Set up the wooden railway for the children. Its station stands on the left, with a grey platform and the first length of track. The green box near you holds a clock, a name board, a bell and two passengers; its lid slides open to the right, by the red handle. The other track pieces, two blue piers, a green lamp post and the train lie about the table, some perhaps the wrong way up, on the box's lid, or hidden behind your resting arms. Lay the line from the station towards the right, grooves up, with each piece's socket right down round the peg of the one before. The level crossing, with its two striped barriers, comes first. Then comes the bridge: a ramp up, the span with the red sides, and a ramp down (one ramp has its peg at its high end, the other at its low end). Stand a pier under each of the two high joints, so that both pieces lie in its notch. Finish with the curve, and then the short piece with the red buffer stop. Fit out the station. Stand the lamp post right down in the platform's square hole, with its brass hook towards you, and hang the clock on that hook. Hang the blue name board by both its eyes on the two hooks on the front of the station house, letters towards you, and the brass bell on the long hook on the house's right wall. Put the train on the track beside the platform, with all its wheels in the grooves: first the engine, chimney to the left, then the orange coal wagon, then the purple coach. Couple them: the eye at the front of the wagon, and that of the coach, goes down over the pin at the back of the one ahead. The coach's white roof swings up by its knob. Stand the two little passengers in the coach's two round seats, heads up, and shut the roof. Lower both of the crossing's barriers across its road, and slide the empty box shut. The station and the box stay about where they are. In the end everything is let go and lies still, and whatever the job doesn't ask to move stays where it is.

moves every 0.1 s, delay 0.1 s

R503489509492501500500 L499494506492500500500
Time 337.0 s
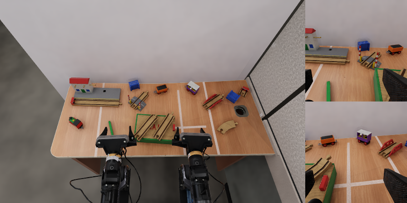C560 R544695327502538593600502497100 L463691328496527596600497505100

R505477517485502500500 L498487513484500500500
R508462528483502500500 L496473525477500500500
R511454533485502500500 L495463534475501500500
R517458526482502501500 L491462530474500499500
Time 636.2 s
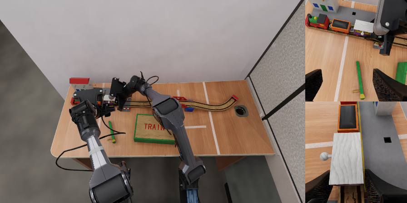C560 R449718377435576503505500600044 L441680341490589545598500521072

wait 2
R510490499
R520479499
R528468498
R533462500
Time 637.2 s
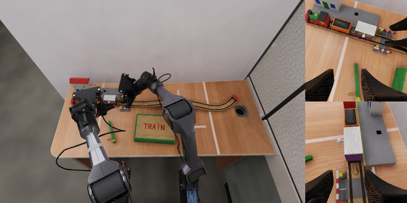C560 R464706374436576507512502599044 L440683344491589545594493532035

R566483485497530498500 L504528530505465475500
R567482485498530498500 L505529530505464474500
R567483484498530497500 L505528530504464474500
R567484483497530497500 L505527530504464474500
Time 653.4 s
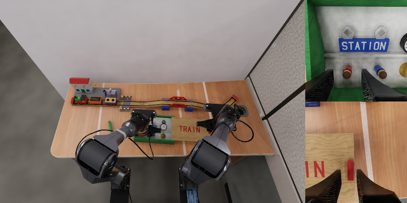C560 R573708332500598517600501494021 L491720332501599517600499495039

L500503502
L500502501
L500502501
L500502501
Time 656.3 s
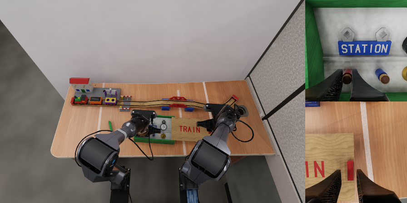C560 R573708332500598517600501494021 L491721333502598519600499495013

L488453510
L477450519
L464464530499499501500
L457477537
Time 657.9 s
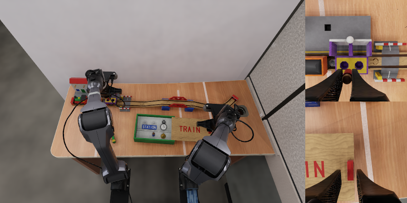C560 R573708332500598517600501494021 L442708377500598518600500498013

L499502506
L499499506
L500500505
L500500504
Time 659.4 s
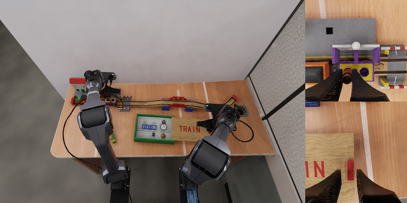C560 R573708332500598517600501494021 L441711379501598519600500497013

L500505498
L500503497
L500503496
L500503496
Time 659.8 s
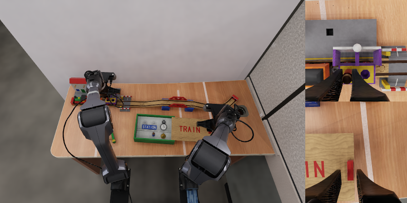C560 R573708332500598517600501494021 L440711380500598520600500497013

L500503496
L500502497
hold
hold
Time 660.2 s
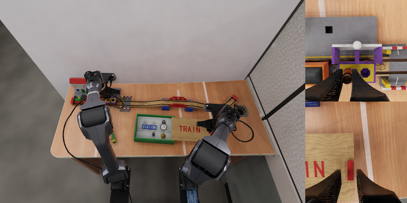C560 R573708332500598517600501494021 L440712379501598519600500497013

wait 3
L499501500
hold
hold
L500502500
L500503500
L500505500
L500506500
L500507500
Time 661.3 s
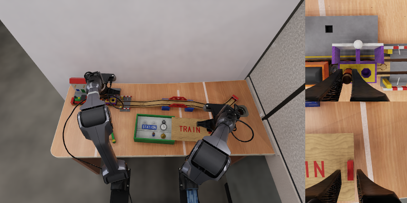C560 R573708332500598517600501494021 L440713379501598519600500498013

L500508500
L500506500
L500504500
L500502500
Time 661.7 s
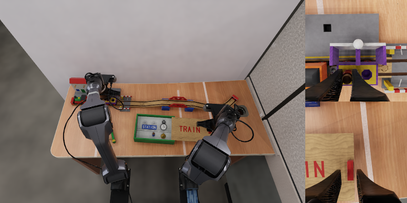C560 R573708332500598517600501494021 L440715379501598519600500497013

hold
hold
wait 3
L500500500500500500514
L500500500500500500510
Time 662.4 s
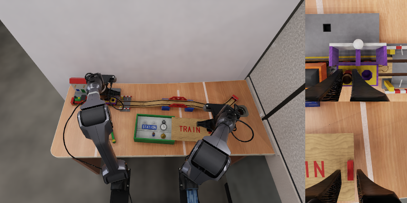C560 R573708332500598517600501494021 L440715379501598519600500497016

hold
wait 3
L500490498
L500479496
L500469493
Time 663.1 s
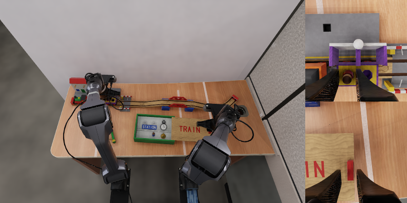C560 R573708332500598517600501494021 L440715379501598519600500498024

L500460492
L514469483
L527481474502500500500
L541492465503500500500
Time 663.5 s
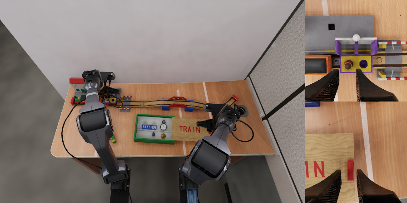C560 R573708332500598517600501494021 L442706375501598519600499498024

L549496461504501500500
L551496461506501500500
L551495462506500501500
L550496462507500501500
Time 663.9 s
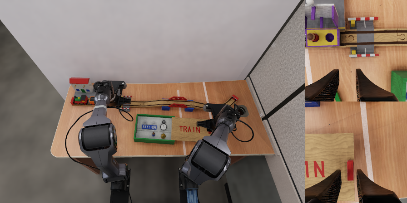C560 R573708332500598517600501494021 L458706361503598522600498496024

L550496462507500500500
L549496462506500500516
L549496462506499500516
L549497462506499500508
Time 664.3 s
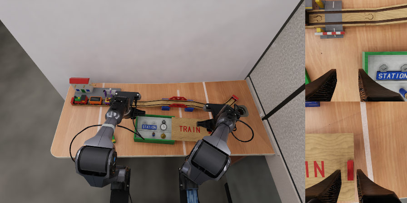C560 R573708332500598517600501494021 L475706347503596527600499495034

L548497461507499500500
L548497461507499500500
L548497462507499499500
L541503469505498499500
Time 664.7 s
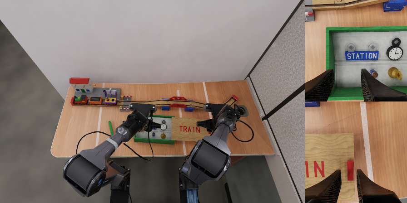C560 R573708332500598517600501494021 L493706334503595532600499493038

L532508476504498500500
L517507487503498501500
L506504495502498502500
hold
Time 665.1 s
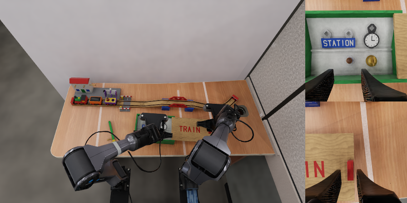C560 R573708332500598517600501494021 L503707326504593536600499494038

hold
hold
hold
hold
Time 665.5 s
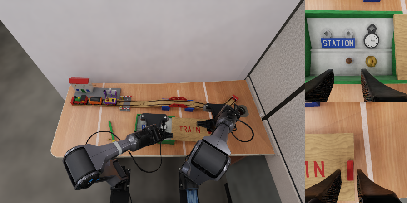C560 R573708332500598517600501494021 L503707326503593537600499495038

hold
hold
hold
L499511504
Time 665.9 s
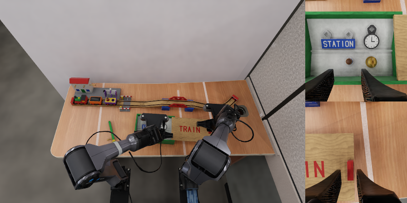C560 R573708332500598517600501494021 L503707327503593538600499495038

L500521509
L500530513
L502533515
L503526513
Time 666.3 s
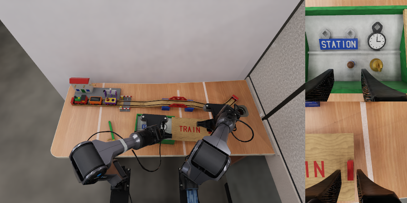C560 R573708332500598517600501494021 L502714329500593537600502495038

L504520511
L503510507
L502505504
L502501502
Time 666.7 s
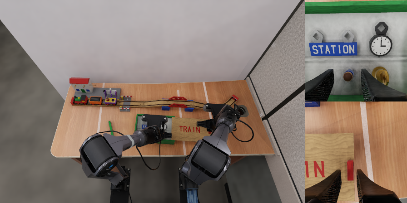C560 R573708332500598517600501494021 L503721332501593537600502494038

hold
hold
hold
L501501501500500498495
L500501500500500499495
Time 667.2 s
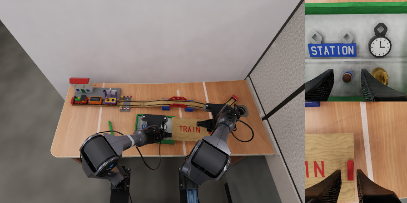C560 R573708332500598517600501494021 L503721332502593537600501494038

L500501500500500500495
L500500499500501500495
L500500500500501500495
L500500500500500500495
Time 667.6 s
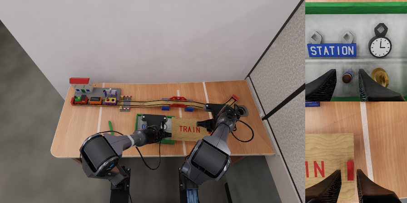C560 R573708332500598517600501494021 L503721332502593537600500495031

L500499500500500500495
L500499500500500500495
L500500500500501500495
L500499500500500500495
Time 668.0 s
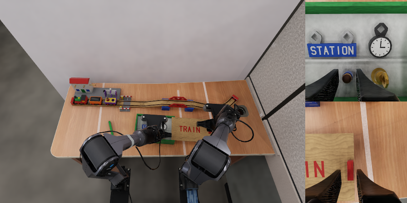C560 R573708332500598517600501494021 L503721332502593537600500495024

L500500500500500500495
L500500500500500500495
L500499500500500500495
L500500500500500500495
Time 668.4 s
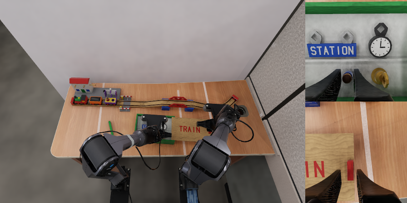C560 R573708332500598517600501494021 L503721332502593537600500494017

L500500500500500500495
L500500500500500500495
L500500500500500500495
L500500500500500500495
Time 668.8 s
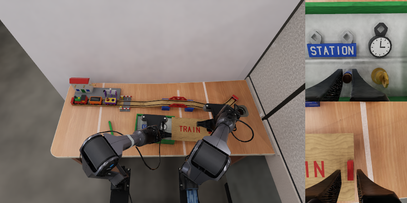C560 R573708332500598517600501494021 L503721332502593537600500494013

L500500500500500500495
L500500500500500500507
hold
hold
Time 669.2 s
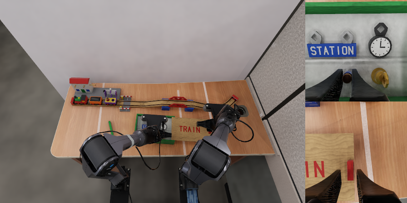C560 R573708332500598517600501494021 L503721332502593537600500494013

hold
L499481500
L498462501
L485451512
L471450522500498501500
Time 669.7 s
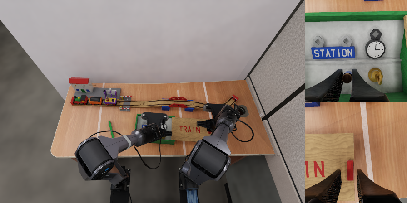C560 R573708332500598517600501494021 L503714333503592538600499493013

L457465532
L451478538
L448489542
L449493545500501500500
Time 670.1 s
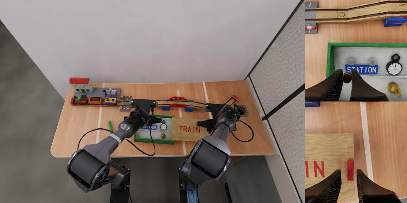C560 R573708332500598517600501494021 L489704344501593537600500497013

L451496547
L451497549502501500500
L450497550
L450497551
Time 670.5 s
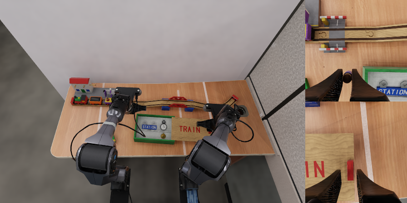C560 R573708332500598517600501494021 L471703358501594535600500498013

L450500551502500500500
L450503550
L460512536
L469519523
